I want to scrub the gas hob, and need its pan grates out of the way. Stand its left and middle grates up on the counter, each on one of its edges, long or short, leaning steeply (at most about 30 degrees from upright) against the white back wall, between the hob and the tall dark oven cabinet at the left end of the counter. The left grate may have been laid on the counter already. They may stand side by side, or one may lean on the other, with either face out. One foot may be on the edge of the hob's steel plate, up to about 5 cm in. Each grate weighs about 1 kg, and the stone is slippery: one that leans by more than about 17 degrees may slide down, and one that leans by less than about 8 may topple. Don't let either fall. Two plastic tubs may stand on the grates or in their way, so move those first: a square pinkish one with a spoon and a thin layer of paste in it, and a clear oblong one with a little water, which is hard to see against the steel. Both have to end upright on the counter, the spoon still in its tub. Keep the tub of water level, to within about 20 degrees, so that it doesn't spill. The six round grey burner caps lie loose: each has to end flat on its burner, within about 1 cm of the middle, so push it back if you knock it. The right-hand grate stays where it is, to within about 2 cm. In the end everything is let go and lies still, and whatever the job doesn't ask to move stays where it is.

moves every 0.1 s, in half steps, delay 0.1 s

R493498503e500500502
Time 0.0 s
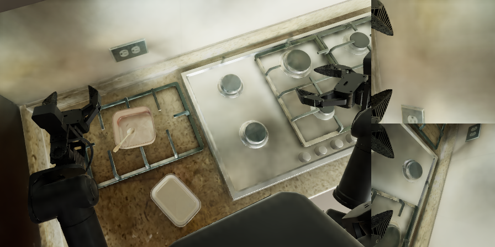C571 R585661344442558557571501571095e596654236 L413658337477523595597501523095e454658196

R474496509502496502500e498500508
R444490518504490503500e497500518
R416484525505484505500e492502529
R388476530507480507500e491500539
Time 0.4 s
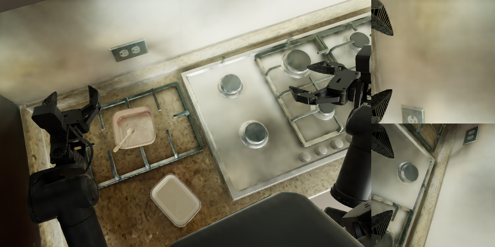C571 R578660346439556556568501574095e595654238 L413658337477523595597501523095e454658196

R366472527507476507500e489500545
R348470520505472505500e488498551
R333468509505470505500e486496554
R323466497507466505500e485494556
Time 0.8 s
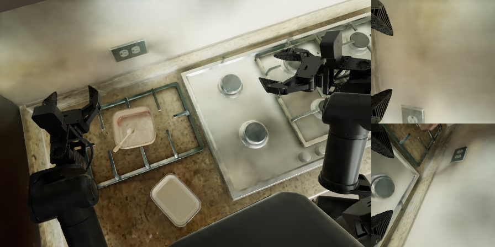C571 R554656351429552548556501583095e593654245 L413658337477523595597501523095e454658196

R321470480506464501500e485490556
R322478462504466499500e483488558
R325484446505464497500e483486558
R336494430503464493500e483484556
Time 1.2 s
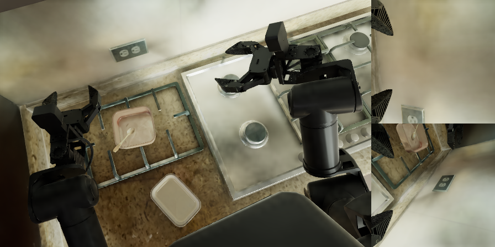C571 R514650346418549529533499594095e590652258 L413658337477523595597501523095e454658196

R353506419504464489500e485482556
R369518408505466485500e486480552
R392534404503468482500e489478549
R411542402504470480500e491478545
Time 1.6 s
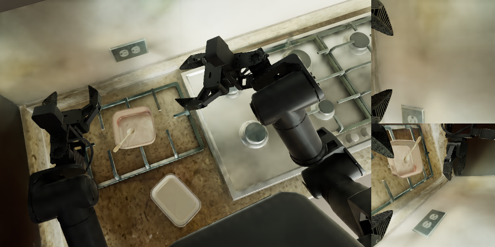C571 R485653328417555510509495599095e587648268 L413658337477523595597501523095e454658196

R434552408506474479500e492478539
R454556412506474479500e495480536
R470558421504478478500e496480532
R484558434504482480500e497482528
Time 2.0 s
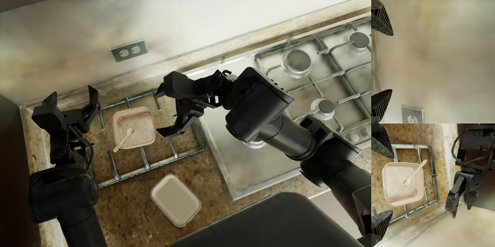C571 R472663309426567497490492599095e585644276 L413658337477523595597501523095e454658196

R494552446505486483500e500484522
R504546460505490485500e501488516
R504532470504492489500e500490512
R503518482501494494500e500494508
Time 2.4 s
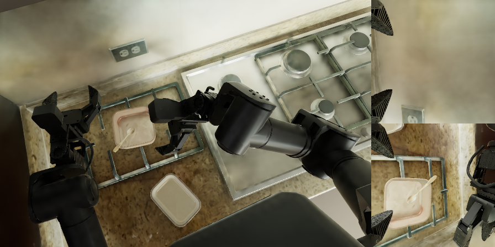C571 R471674299434575493480491598095e585642280 L413658337477523595597501523095e454658196

R502508492e501496504
hold
hold
hold
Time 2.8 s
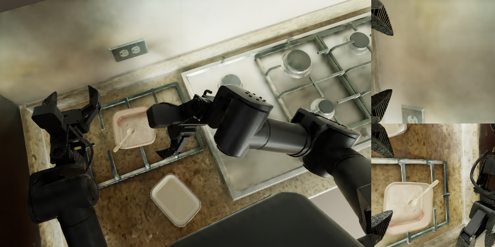C571 R471675297435576492478492597095e585641281 L413658337477523595597501523095e454658196

hold
R494510499500500498460
R487518495500500500460
R481520492500500500460
R482524488500502500460
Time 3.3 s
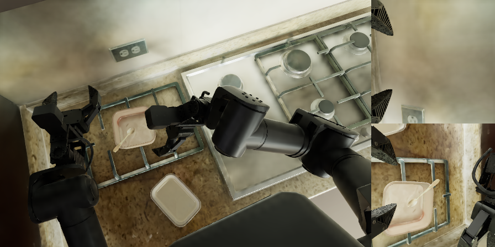C571 R470677298436576492478491597075e584641281 L413658337477523595597501523095e454658196

R480524488500500500474
R480524486498500500484
R485514493500500500494
R485514493500500502494
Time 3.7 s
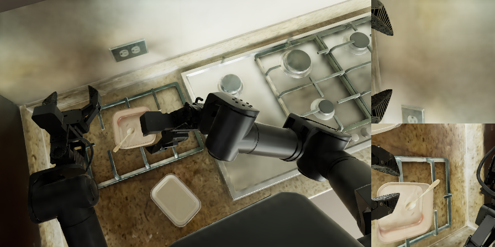C571 R466682296436577493478491597035e581643279 L413658337477523595597501523095e454658196

R483518495500500502495
R481524492
R479522494
R481520494
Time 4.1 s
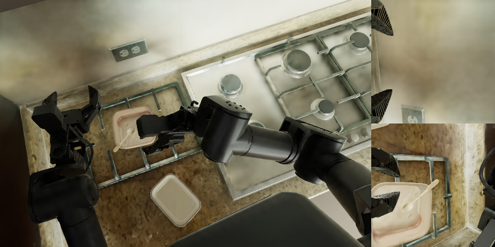C571 R463686296436576493478491597030e579644277 L413658337477523595597501523095e454658196

R483516493
R485516493
R491510496
R496504497498500500470
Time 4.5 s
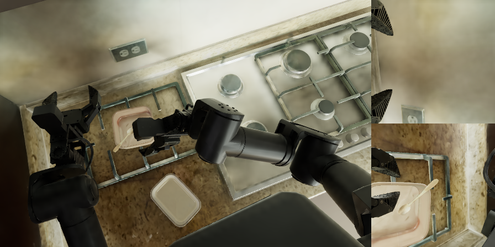C571 R460689295436576493478491597030e577645276 L413658337477523595597501523095e454658196

R496498497500500500470
R496498497500500500480
R496498497
R496498497
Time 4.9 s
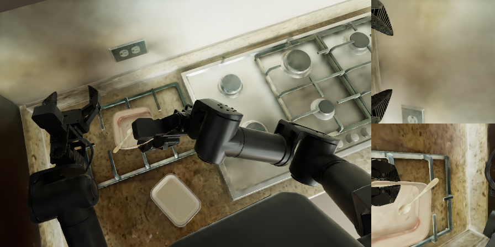C571 R460690295436576493479491597002e577645276 L413658337477523595597501523095e454658196

hold
hold
R500486500
R500474500
R498466500
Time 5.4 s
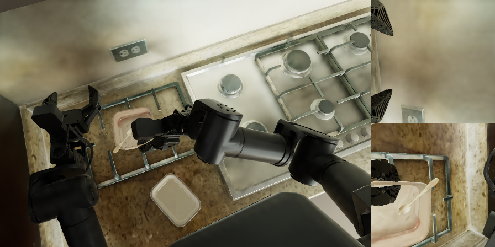C571 R460688295436577493479492597002e576645277 L413658337477523595597501523095e454658196

R496466501
R496466501
R498466502
R498478502e499490514
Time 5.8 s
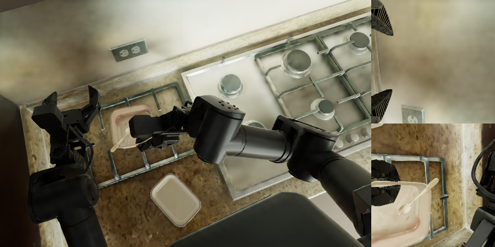C571 R460683294436577493479492597002e575644279 L413658337477523595597501523095e454658196

R498490502e500492510
R501498506
hold
hold
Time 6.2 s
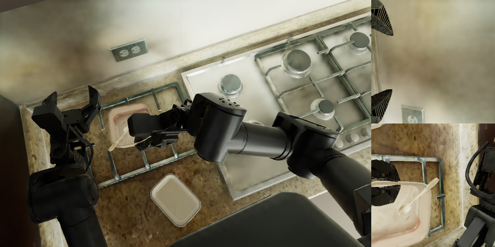C571 R460681294436576493478491597002e575642280 L413658337477523595597501523095e454658196

hold
R496498491502496500499e499496504
R482492458504484503499e495490513
R467486414507470505499e490482522
R466488378509458506499e486474532
R478496349507450503499e485468538
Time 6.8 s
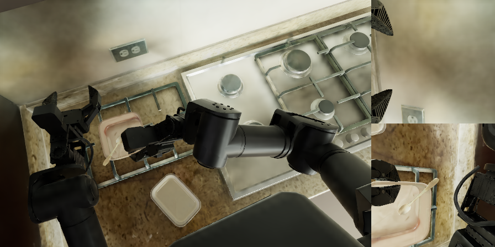C571 R455679282435575485464488593002e574640283 L413658337477523595597501523095e454658196

R501506335508448502499e484462542
R528518330504448501499e488458542
R555528341501450496499e490456541
R572536367500458492499e491458537
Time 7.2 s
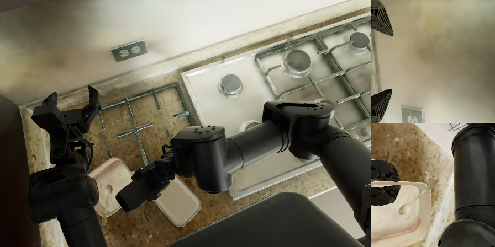C571 R457681247444574464434486573002e571633291 L413658337477523595597501523095e454658196

R575534394498468491499e494462531
R567528425497476493499e497470524
R544518462499486496499e499480514
R518506489e499492506
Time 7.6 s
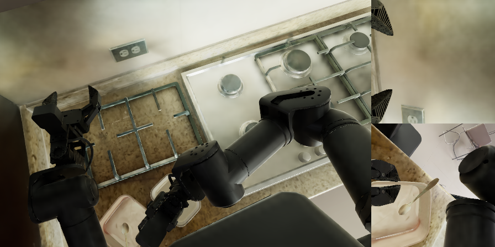C571 R471688226457576451419491558002e570626296 L413658337477523595597501523095e454658196

hold
hold
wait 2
R500512500
R500524500
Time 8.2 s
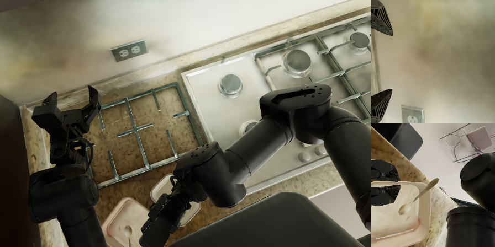C571 R472688226458576451418491557002e570626297 L413658337477523595597501523095e454658196

R502532500
R500532498
R500532500
R500532498
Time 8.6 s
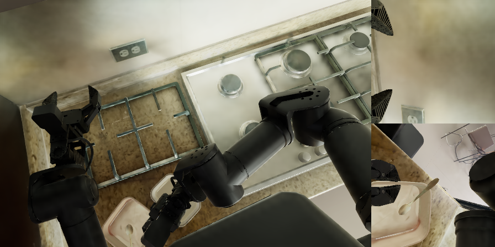C571 R472694226457576451418491557002e571627296 L413658337477523595597501523095e454658196

R500528498
R501522496
R501516496
R501510496
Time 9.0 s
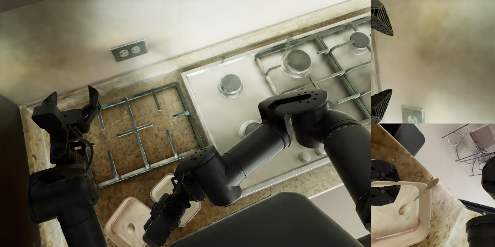C571 R472699226458576451418491557002e571628295 L413658337477523595597501523095e454658196

R498506498
R498504498500500500523
R498502498500500500523
R499500496500500500519
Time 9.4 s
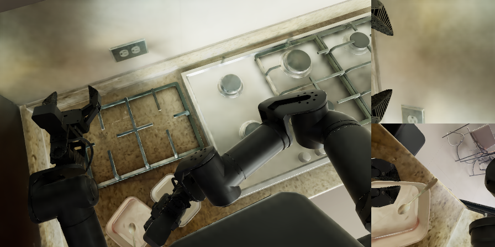C571 R472700226458576451418491557011e571628295 L413658337477523595597501523095e454658196

R500502498500500500508
hold
hold
hold
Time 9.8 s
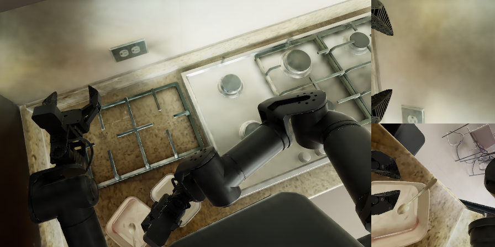C571 R472700226457576451418491557024e571628295 L413658337477523595597501523095e454658196

hold
R505492505500500500510
R510482512500500500510
R513476517500500500507
R512476521
R512476521
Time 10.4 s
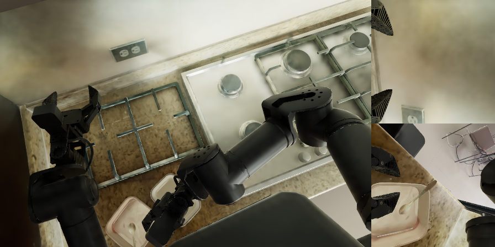C571 R474697227458576451418491557033e573627296 L413658337477523595597501523095e454658196

R510476520
R510476520500500500510
R513476519500500500510
R512476521502502500508
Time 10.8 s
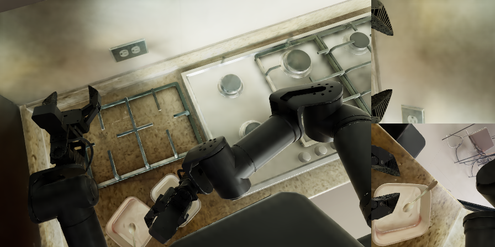C571 R476692230458576450418492557037e576624298 L413658337477523595597501523095e454658196

R513476519
R511474518
R513476519
R508486514
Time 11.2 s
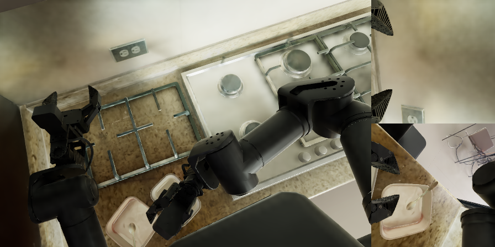C571 R479687233458576451418491557042e579621300 L413658337477523595597501523095e454658196

R502494509
R499498504
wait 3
R500498510e504496501
R498500530496502499500e516492503
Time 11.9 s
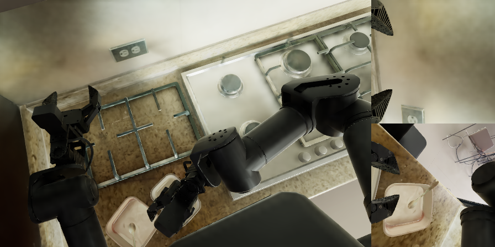C571 R479686234458576451418491557042e581620300 L413658337477523595597501523095e454658196

R498502565494504499500e530488504
R503504600496506497500e542482502
R511502632498506498500e553476502
R529498658498506498500e561470499
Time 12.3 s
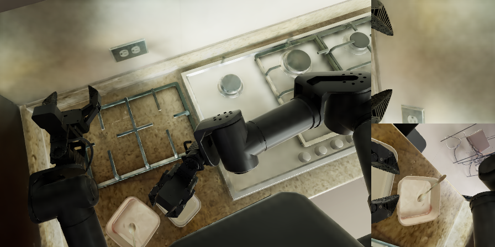C571 R480686247458574448418495558042e588617301 L413658337477523595597501523095e454658196

R553496679500506498500e570466497
R581492693505504497500e575462492
R611486694509504494500e574460488
R635480687512502492500e572458483
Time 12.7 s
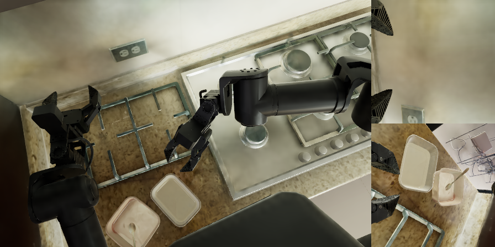C571 R493684281460575448418496557042e601610300 L413658337477523595597501523095e454658196

R654474672512500490500e567460480
R663472651513500486500e561462479
R660470624513500486500e553466478
R642472596510500488500e543470480
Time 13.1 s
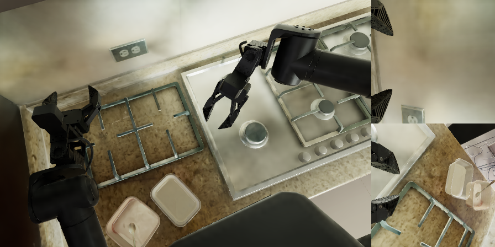C571 R520679310466581452416498555042e612603296 L413658337477523595597501523095e454658196

R611478568508502489500e532478484
R568486539505502493500e520486490
R528494515e509494496
R507500505
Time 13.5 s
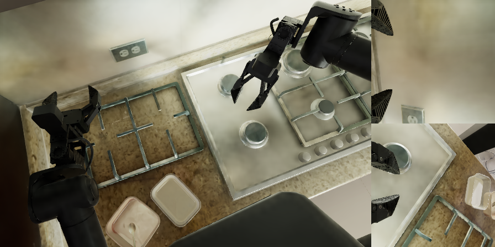C571 R543674324473586457416501554042e619599293 L413658337477523595597501523095e454658196

hold
hold
hold
R506506511504500499500e500498500
R523520541515500499500e500494500
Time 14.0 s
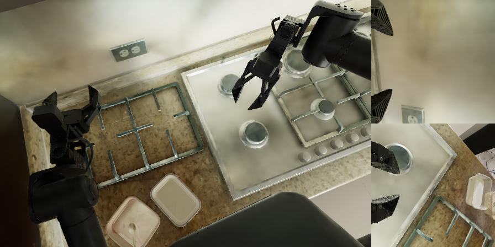C571 R544674325473586457416501554042e619598293 L413658337477523595597501523095e454658196

R548536578527502497500e502490502
R579546607534502492500e502484502
R612546619539500489500e501478504
R640540618539496487500e504476503
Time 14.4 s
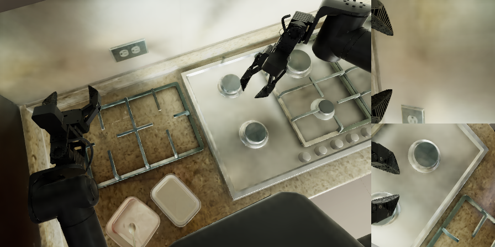C571 R556682342476594476415492553042e619596294 L413658337477523595597501523095e454658196

R668530603534494482500e504476501
R680520579526492479500e504474501
R682508551520492479500e506476501
R674496525512494482500e506478499
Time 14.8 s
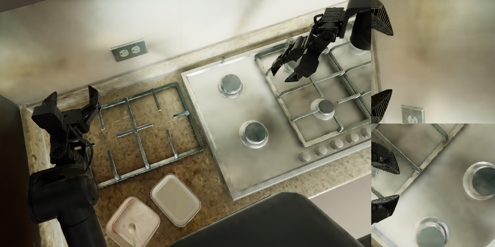C571 R589689360489599497411491544042e620592294 L413658337477523595597501523095e454658196

R654488503503496484500e504482499
R617488494501498486500e502486500
R568490495502500492500e504490499
R527494497e502496498
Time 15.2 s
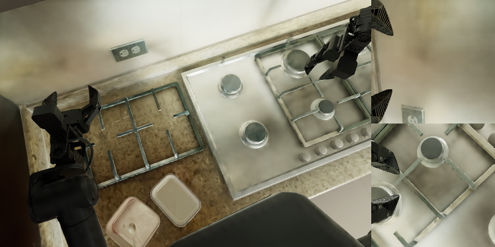C571 R617687361499600500409499541042e621589294 L413658337477523595597501523095e454658196

R508498500
hold
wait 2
L504498503500502500500e500500502
L512488510503506505500e497500504
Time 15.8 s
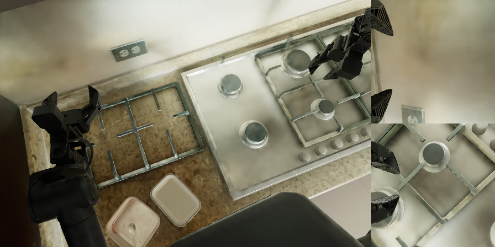C571 R619687361500600500409500541042e621588294 L413658337478523595597501523095e454657196

L524476521506512509500e493498507
L541468528506520513500e490498512
L553462532506528520500e487496516
L568456537510534524500e484496519
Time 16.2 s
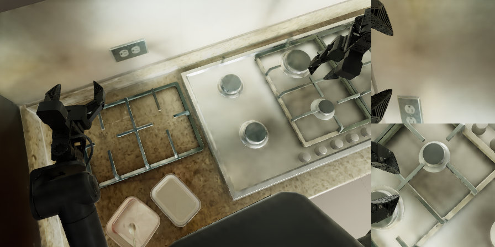C571 R619687361500600500409500541042e621588294 L420653341487518597599508512095e453657198

L583460536507538528500e482494521
L598466531504542533500e479494524
L608474523503548537500e479492524
L616492512500552541500e479490526
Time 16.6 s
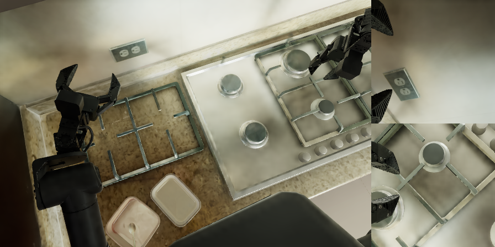C571 R619687361500600500409500541042e621588294 L435646347509514599596527488095e450656202

L614512501495552546500e477490526
L610532486489554549500e476488528
L601550474486554552500e474486528
L582568463481552555500e475486526
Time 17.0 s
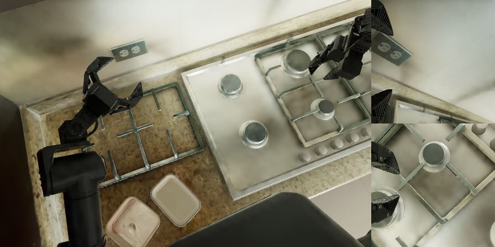C571 R619687361500600500409500541042e621588294 L462650345543530585564556448095e445654208

L560586450477548559500e477486526
L533592443475546558500e477486524
L508596436471542558500e477486522
L482590435471536558500e480486521
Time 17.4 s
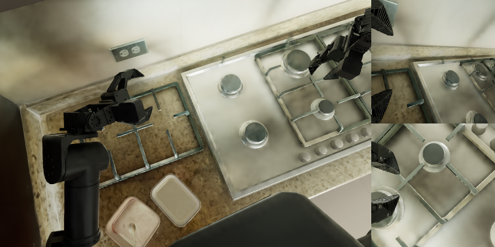C571 R619687361500600500409500541043e621588294 L472669334549564559515561422095e440651213

L466582434471532556500e480486519
L450570440471526554500e482486517
L443556446475520548500e485488515
L444540453478516541500e487488514
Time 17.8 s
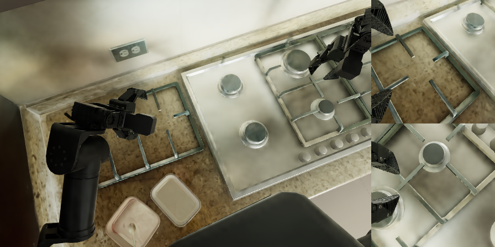C571 R619687361500600500409500541043e621588294 L464685320528590533475540412095e437648216

L448530462481512533500e488490510
L460518474485508524500e492492509
L474510485491506515500e495496507
L489502496497502506500e498498502
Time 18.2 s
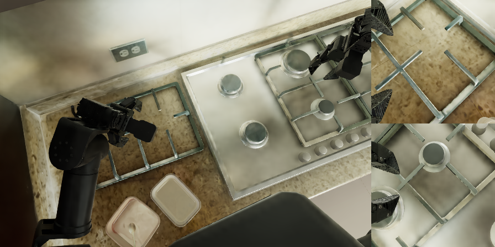C571 R619687361500600500409500541043e621588294 L455691313510598520462522410095e435647218

L496500497
hold
hold
hold
L498526498489500506481
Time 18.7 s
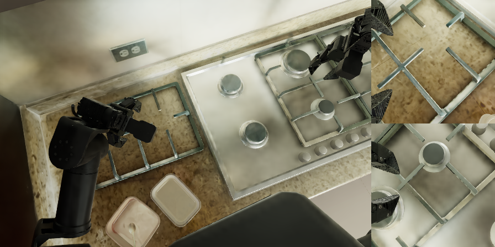C571 R619687361500600500409500541043e621588294 L454691312509598519461521410095e435646219

L501554496478502510481
L507560497476502510466e497478546
L504550499478502510474e490474543
L498536500484502509484
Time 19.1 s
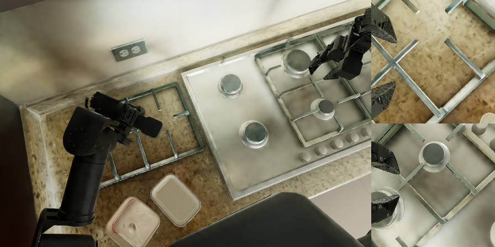C571 R619687361500600500409500541043e621588294 L455700311504600507460508409074e435645224

L500516502493502505460
L502502502500500502460
L502498502500500500460
L502500500500500500468
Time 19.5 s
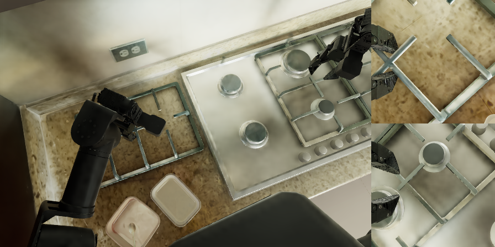C571 R619687361500600500409500541043e621588294 L454704311499600500459500409031e435642228

L502500500500500500472
L504500501500500498472
L502500500500500498472
L502468500
L502436500
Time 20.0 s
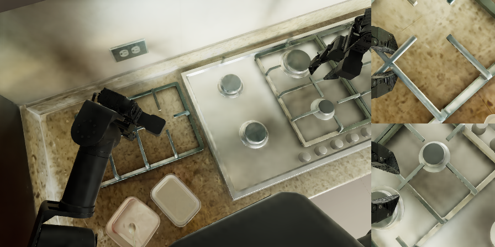C571 R619687361500600500409500541043e621588294 L454703311500600499459499409030e435642228

L498446508e472478509
L495472513e474480507
L493490507
L497492507
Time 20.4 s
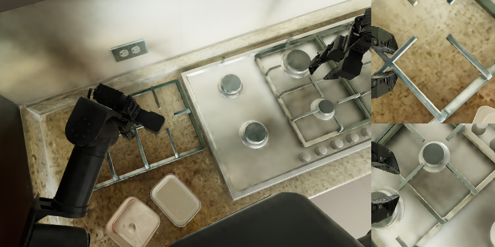C571 R619687361500600500409500541043e621588294 L455697310501600499459499409030e432640229

L497490507
L499492506
L499494504
hold
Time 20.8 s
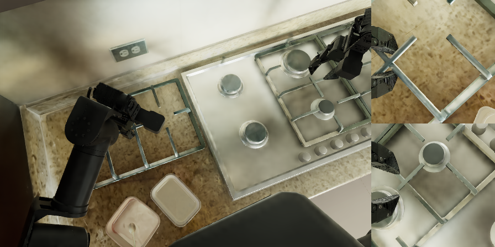C571 R619687361500600500409500541043e621588294 L455696311500600500459500409030e432640229

hold
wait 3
L507488505506498499490
L516476511511494496490
L525460517520490490490
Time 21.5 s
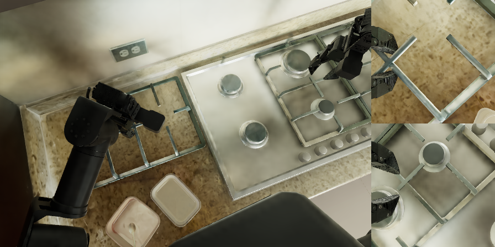C571 R619687361500600500409500541043e621588294 L455695311500600501460501408030e432640229

L529448520525488488490e476496477
L531438518529484487490e470494476
L530432516529482489490
L532432512529482487490
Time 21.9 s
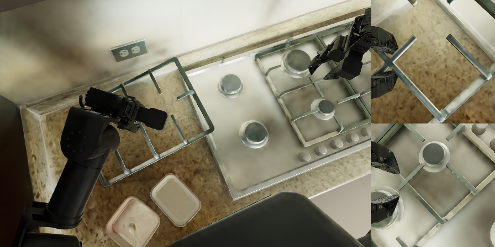C571 R619687361500600500409500541043e621588294 L461683316508597521472522407030e428640224

L531434510529480485490
L527438507529480485490e495510471
L527440507530480483490e495508473
L521444506527482485490
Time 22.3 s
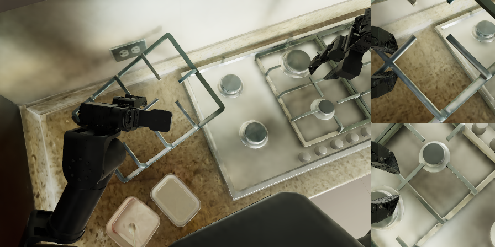C571 R619687361500600500409500541043e621588294 L466669318513590542489544411030e429643218

L521448506528482483490
L519450510528480481490
L517452509528480481490
L512456512528480481490
